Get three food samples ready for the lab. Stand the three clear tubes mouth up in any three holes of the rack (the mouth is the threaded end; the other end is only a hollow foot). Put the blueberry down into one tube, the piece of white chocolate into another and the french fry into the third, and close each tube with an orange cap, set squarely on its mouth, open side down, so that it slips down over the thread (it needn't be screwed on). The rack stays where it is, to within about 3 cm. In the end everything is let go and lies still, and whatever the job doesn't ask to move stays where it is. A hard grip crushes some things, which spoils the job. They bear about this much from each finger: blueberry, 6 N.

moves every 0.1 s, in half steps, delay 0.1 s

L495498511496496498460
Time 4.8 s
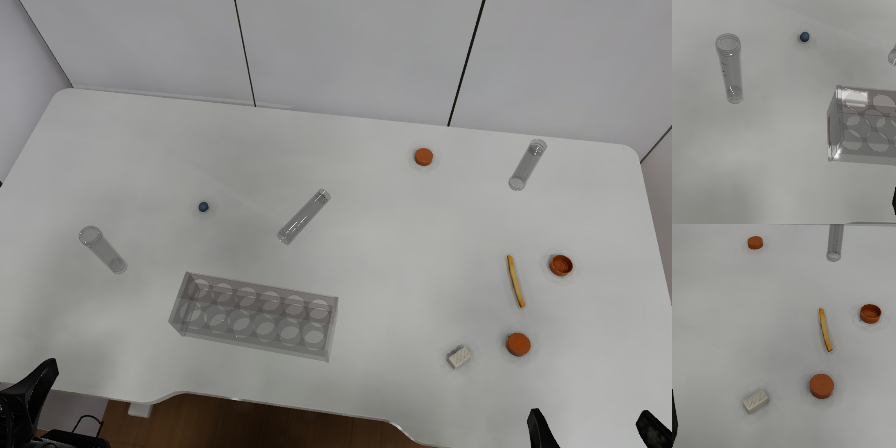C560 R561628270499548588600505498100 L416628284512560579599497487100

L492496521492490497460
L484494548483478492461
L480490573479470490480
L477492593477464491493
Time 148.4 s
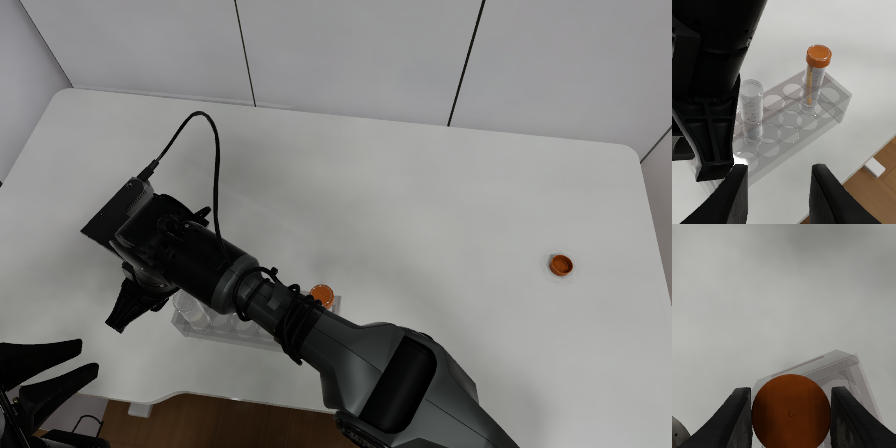C560 R442657316468593519551500586034 L439624283565552556566498425025

R513504494
R513496494
R512490497
R512488497
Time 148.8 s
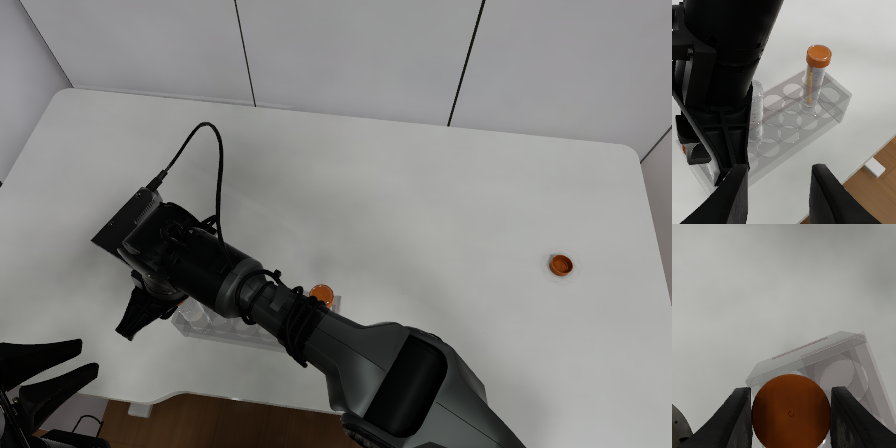C560 R444659314470594518552501586034 L439624283565552556566498425025

R512488497
R512488497
R514490496
R514492496
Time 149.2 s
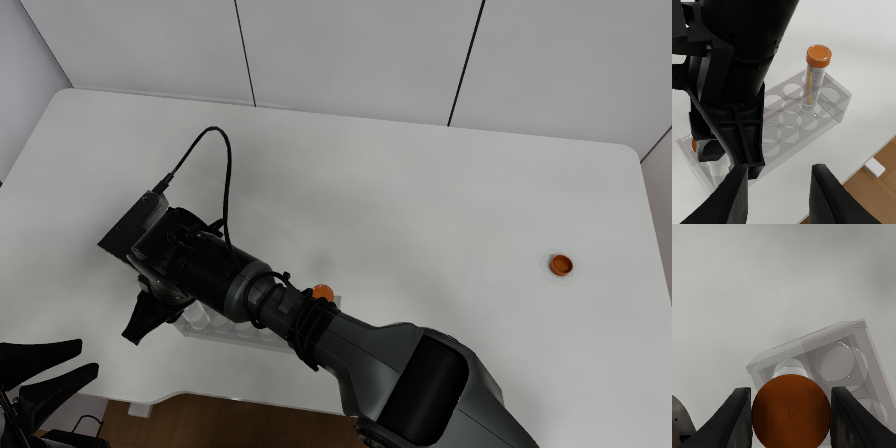C560 R446659313469593518552501586034 L439624283565552556566498425025

R512492497
R510494499505500505500
R508494499505500509500
R506496499507500511500
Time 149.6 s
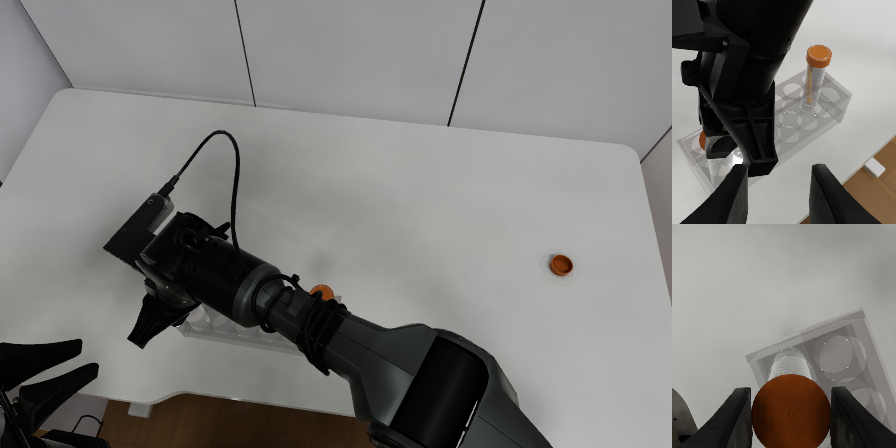C560 R448659313467592520552500586034 L439624283565552556566498425025

R506496501507502511500
R506496499508502513500
R506496499508502513500
R506498499508500513500
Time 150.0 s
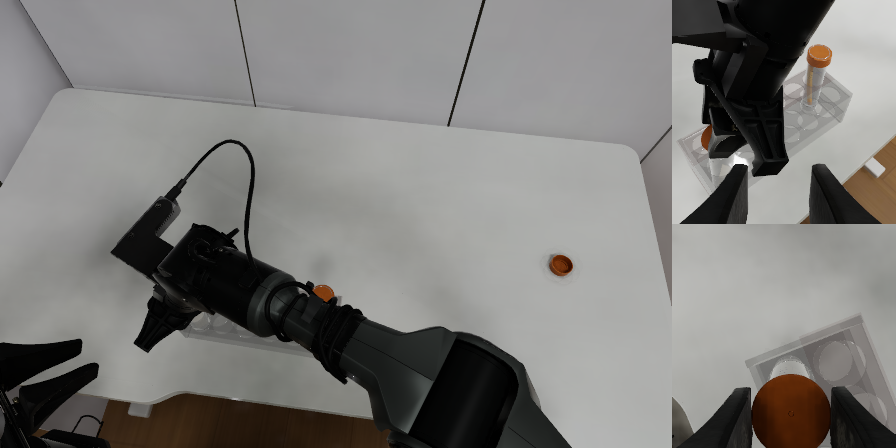C560 R448659312461589523552500586034 L439624283565552556566498425025

R506498499508500515500
R508498499508500515500
R508498501510502517500
R508498501510502517500
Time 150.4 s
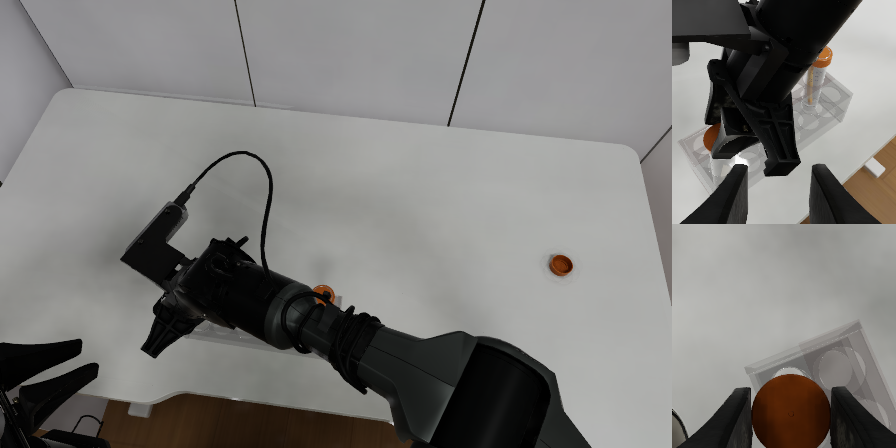C560 R448659312454585527551500586034 L439624283565552556566498425025

R508498501508502517500
R508500501508500515500
R506502501508500513500
R504502502508502513500
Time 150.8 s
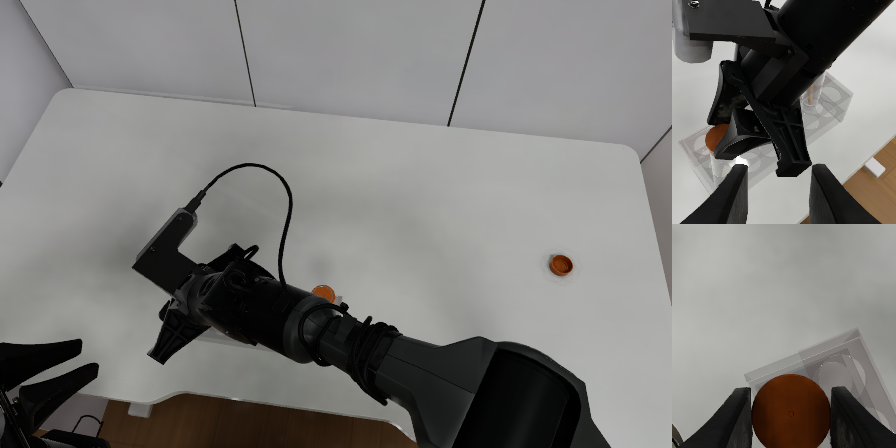C560 R448660312447579531551500586034 L439624283565552556566498425025

R504502504506502513500
R499500508505502509500
R491500513503502508500
R489500513
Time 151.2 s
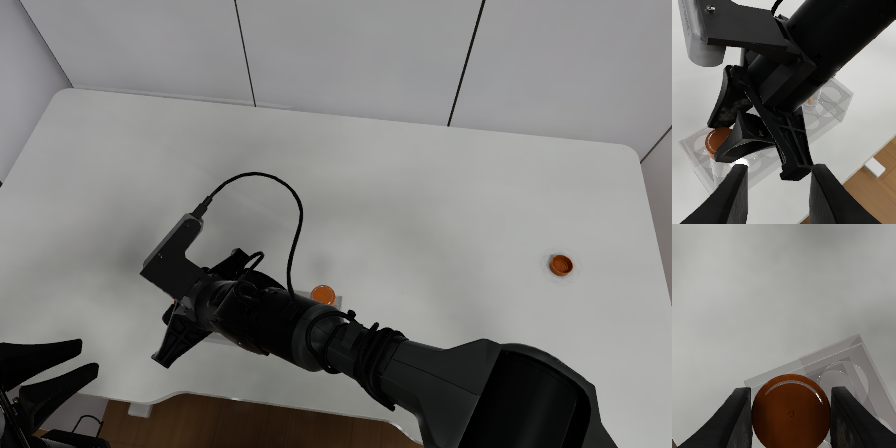C560 R448661312444576533551500586034 L439624283565552556566498425025

R488502514
R489500511
R493498509
R497498506
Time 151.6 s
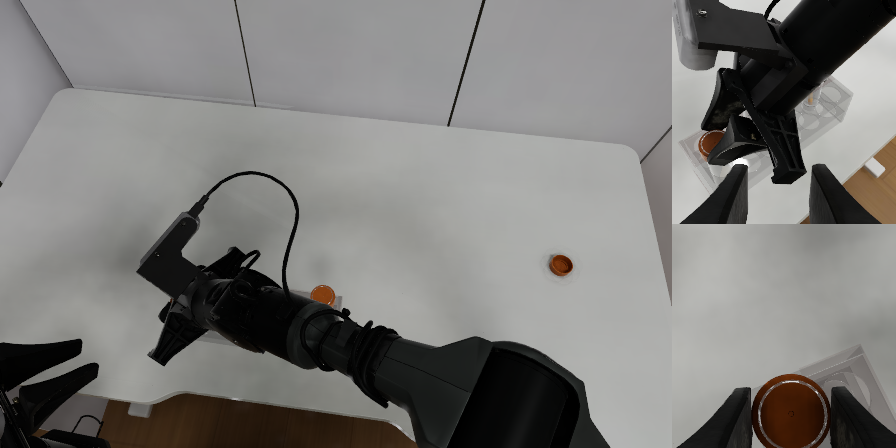C560 R447661313443575533551500586034 L439624283565552556566498425025

R499500506
R499500506
R499498506
R499498506
R498498504
hold
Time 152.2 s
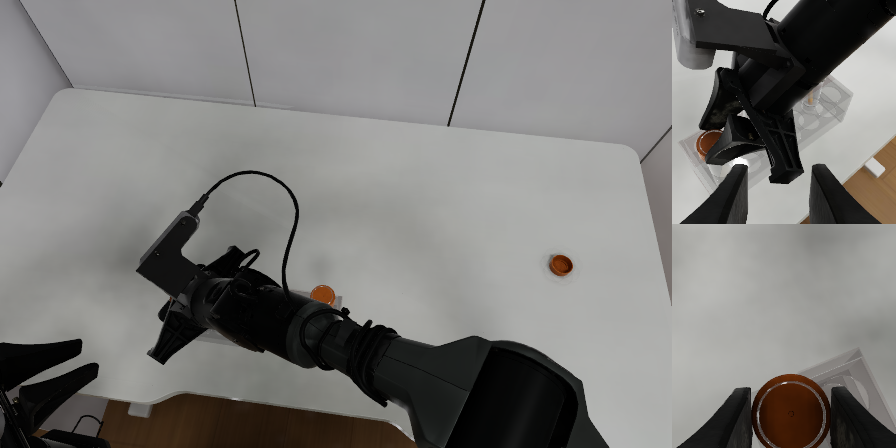C560 R446661313443575534552500586034 L439624283565552556566498425025

hold
hold
R500500500500500500519
R500500500500500500519
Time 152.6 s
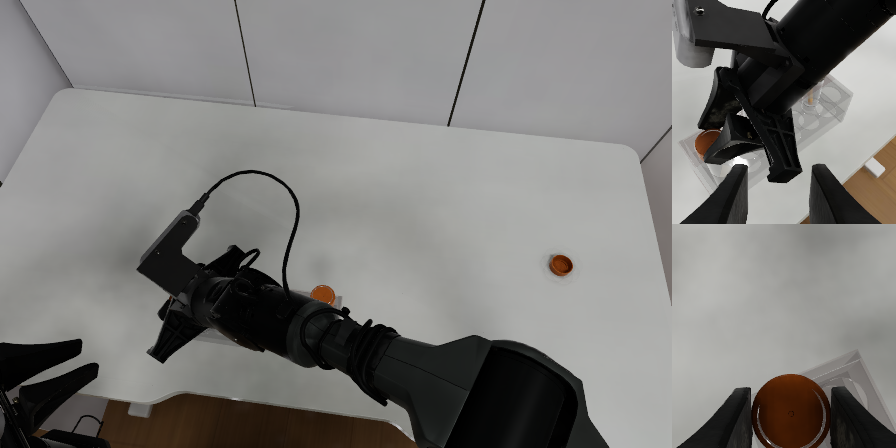C560 R446661313443575534552501586041 L439624283565552556566498425025

R500500500500500500511
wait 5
R504490498
R509480495
R527468505498504502500
R544456517496510504500
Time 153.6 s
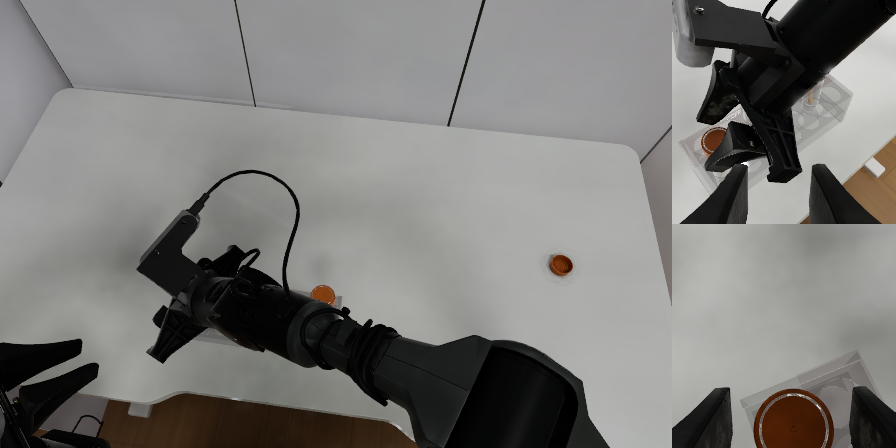C560 R447660313442574534552501585051 L439624283565552556566498425025

R573470552493522511500
R594488581490532517500
R613504603490542521500
R622508612493546523500
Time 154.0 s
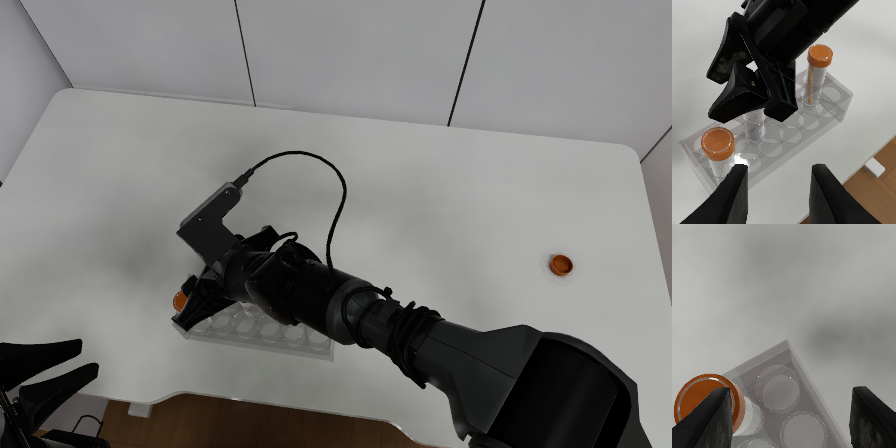C560 R460657325443572540566511574051 L439624283565552556566498425025

R630506607496550521500
R635506603500550518500
R642508590501552512500
R647510581503550510500
